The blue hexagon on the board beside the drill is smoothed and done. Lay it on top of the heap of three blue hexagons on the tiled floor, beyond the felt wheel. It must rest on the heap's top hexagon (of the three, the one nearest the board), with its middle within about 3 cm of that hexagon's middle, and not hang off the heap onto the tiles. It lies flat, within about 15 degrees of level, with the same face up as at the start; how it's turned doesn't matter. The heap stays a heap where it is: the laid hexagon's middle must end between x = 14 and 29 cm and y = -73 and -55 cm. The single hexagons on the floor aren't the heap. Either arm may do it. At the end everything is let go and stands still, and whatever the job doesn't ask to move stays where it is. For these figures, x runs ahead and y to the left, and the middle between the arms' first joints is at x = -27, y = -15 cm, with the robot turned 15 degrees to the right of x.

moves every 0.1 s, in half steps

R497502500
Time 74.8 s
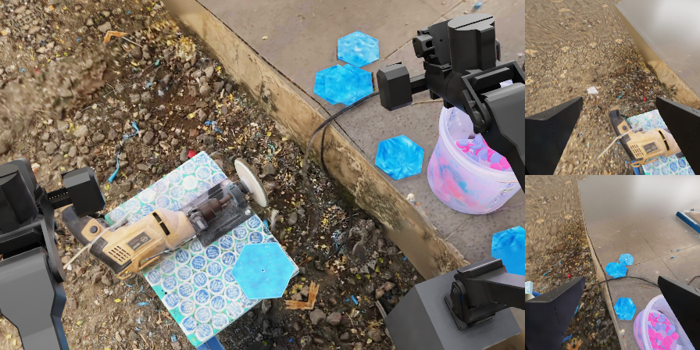C566 R565720398476564573595498532087 L420718345473564572593500536086

R486510498495500504500
R468518494489500506500
R451528492484500509500
R436536486478500511500
R426544478474500512500
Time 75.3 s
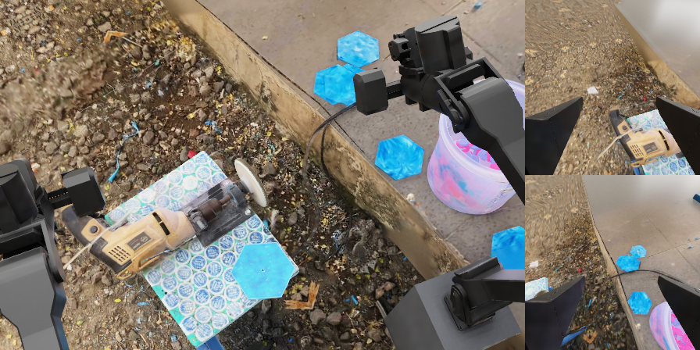C566 R553726396472571565594508532087 L420718345473564572593500536086

R415548471473502511500
R407556460469504509500
R404562450466504505500
R402564436465506504500
R402568426466508501500
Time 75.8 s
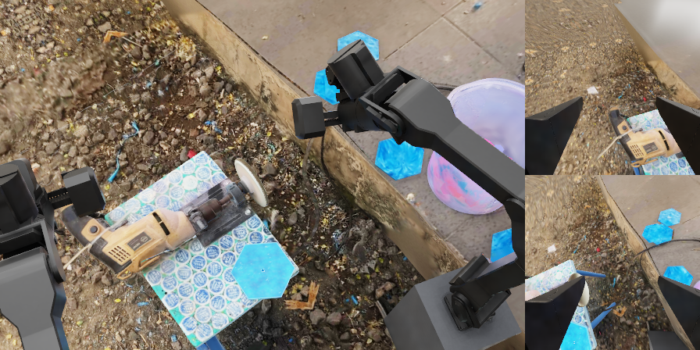C566 R530741384470585544595521524087 L420718345473564572593500536086

R405568414469508499500
R413570405472510493500
R420570398474512489500
R432570394478512487500
R444566389482512486500
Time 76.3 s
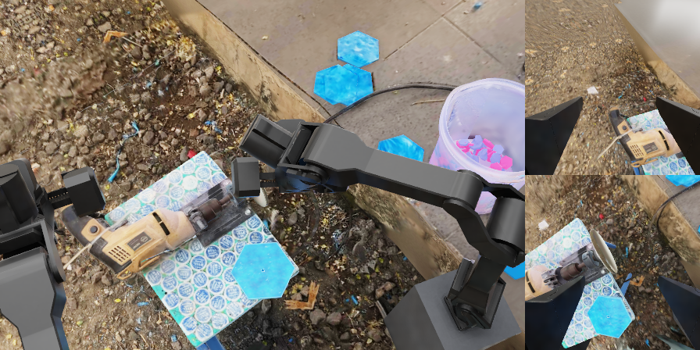C566 R510759358481594527598517511087 L420718345473564572593500536086

R454562389486512485500
R465560391488510484500
R474556397494510485500
R483550405496510485500
R490542417499508488500
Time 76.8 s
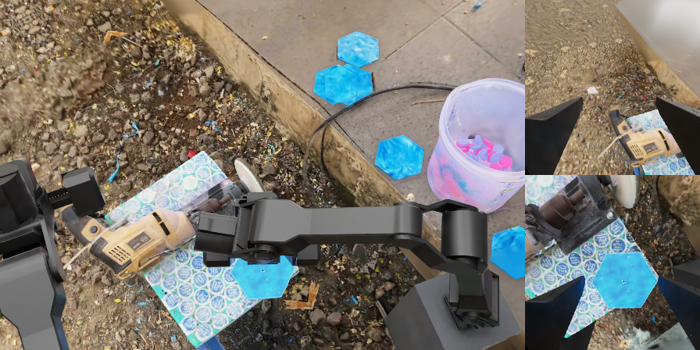C566 R502773333496598522600504502087 L420718345473564572593500536086

R495534431500508490500
R498528444501506492500
R500520460502504493500
R500512477
R500504490
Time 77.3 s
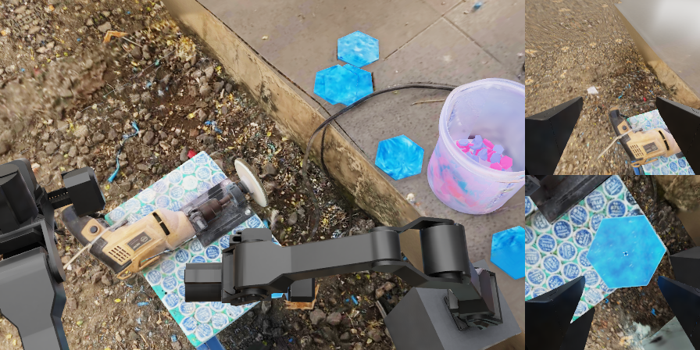C566 R502778322502597523600498499087 L420718345473564572593500536086

hold
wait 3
R508506494500496500500
R514510485500492500500
R515516484500490500500
R510518487500488500500
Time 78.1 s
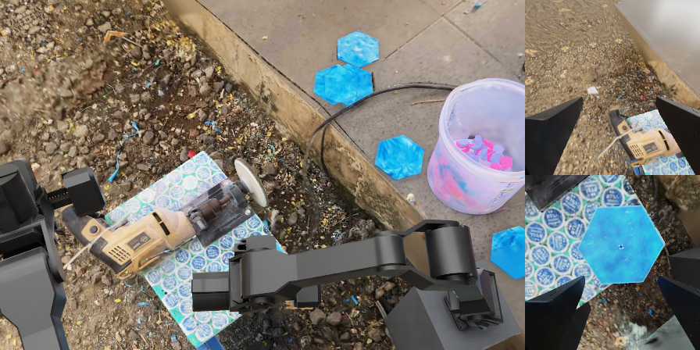C566 R504781319501597523600498503087 L420718345473564572593500536086

R505512494500492500500
R502512496
R502516496
R503514498
R502512499
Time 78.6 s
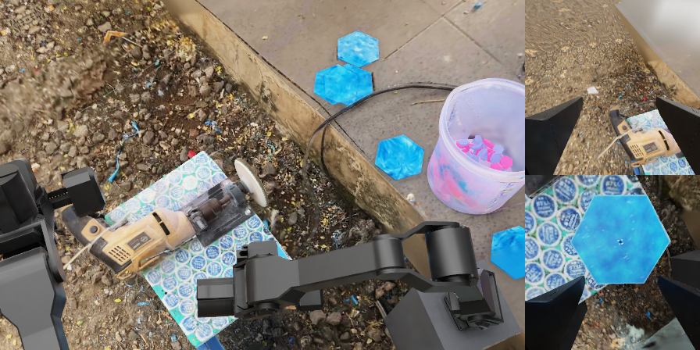C566 R505784318500597523600498506087 L420718345473564572593500536086

R500514500
R500512500
R500510500
R500506500500500500460
R500504500500500500460
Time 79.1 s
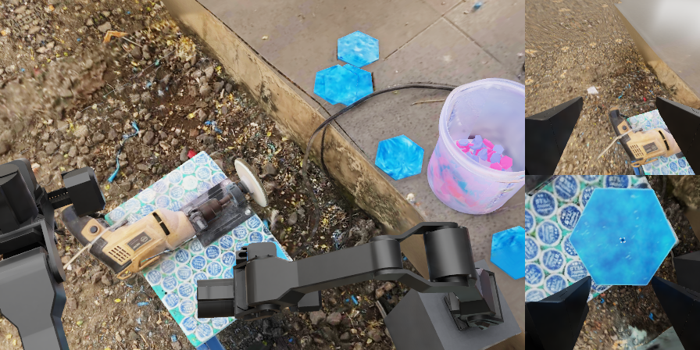C566 R504786318498597523600500506068 L420718345473564572593500536086

R504502499500500500460
R504502499500500500460
R506502501500502497460
R503502500500500497460
R502494499
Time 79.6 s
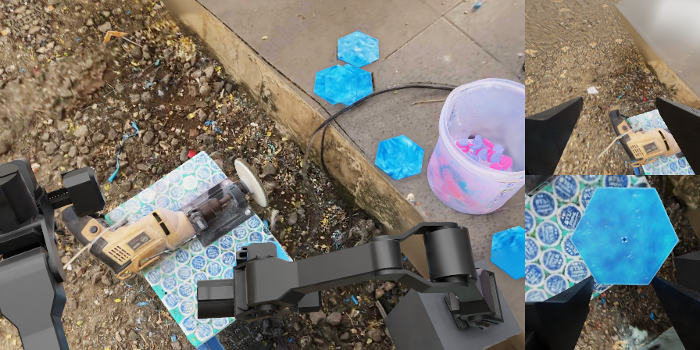C566 R504786318499597523600500505065 L420718345473564572593500536086

R506486498
R506478498
R502476499
R497474500
R500474500
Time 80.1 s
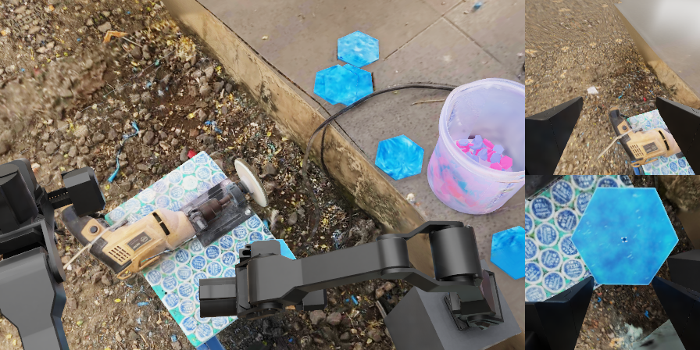C566 R507782318501597523600497506065 L420718345473564572593500536086

R500482500
R496490501
R494494499
R496494498
R496496498
R497496500
R497496500
R497498500
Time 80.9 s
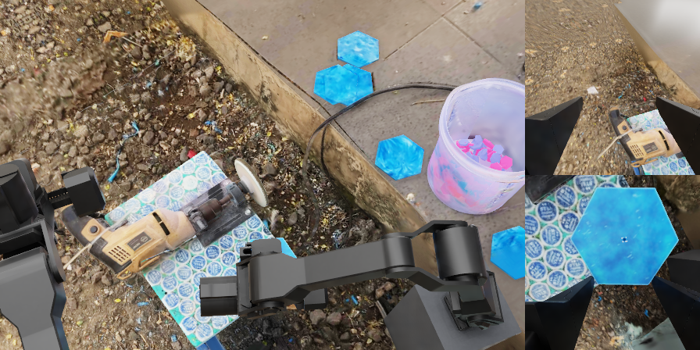C566 R507780318501597523600498506065 L420718345473564572593500536086

hold
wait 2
R504492509
R517474530498496501490
R537452559499492498490
R558434579499488498490
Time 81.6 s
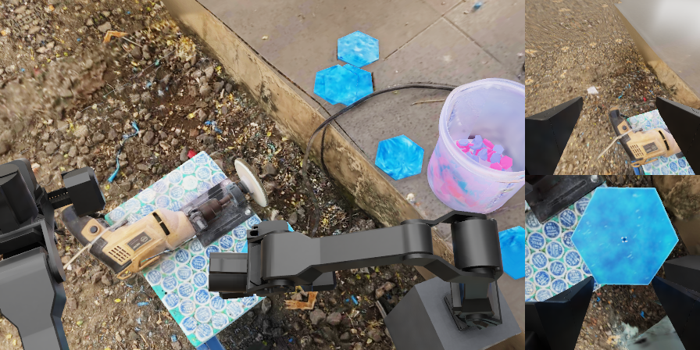C566 R511773326499597522600499509065 L420718345473564572593500536086

R576426588500488497490
R588428584500486497490
R594434572500486497490
R592446556500488497490
R575458536500490500490
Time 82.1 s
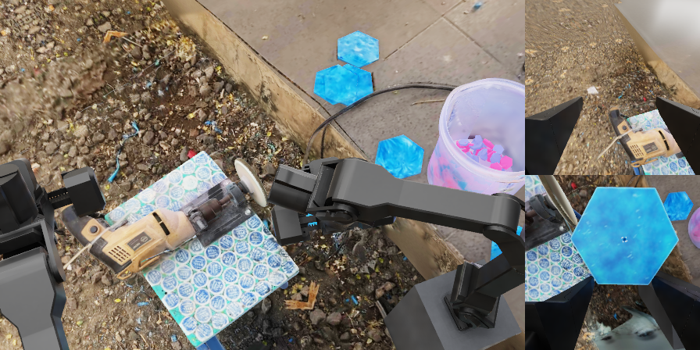C566 R533756344498598522598497520065 L420718345473564572593500536086

R547476519500494500490
R518492507
R504500502
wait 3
R498502504
R488504517499498498490
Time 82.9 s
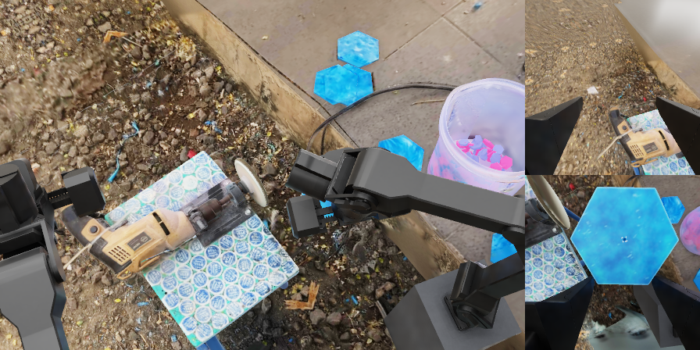C566 R536754346498598521598497522065 L420718345473564572593500536086

R472506539499494498490
R460512563497490500490
R453522583496490498490
R451532607496488498490
R455544627496486498490
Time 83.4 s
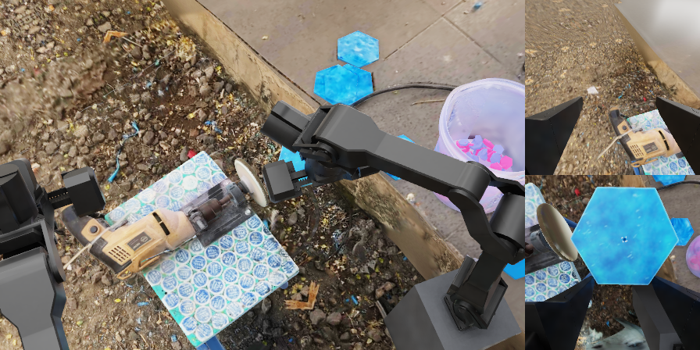C566 R526760366498598518595496530065 L420718345473564572593500536086

R466558647497484500490
R480572659497482500490
R498586667497482500490
R520596668498482501490
R542606664498484501490
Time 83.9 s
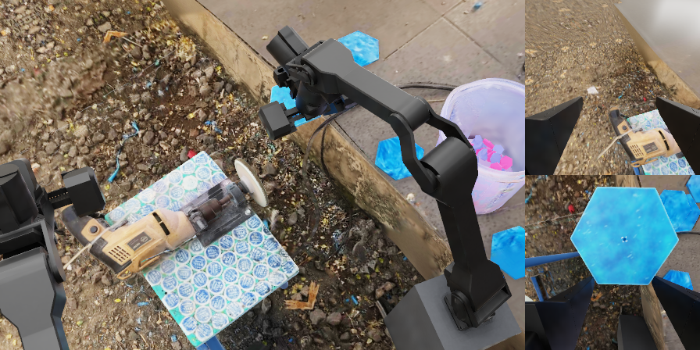C566 R526782406496599514590498544065 L420718345473564572593500536086

R559610654501484502490
R571610637501484502490
R575604616502486503490
R576596593502488503490
R567580572501490502490
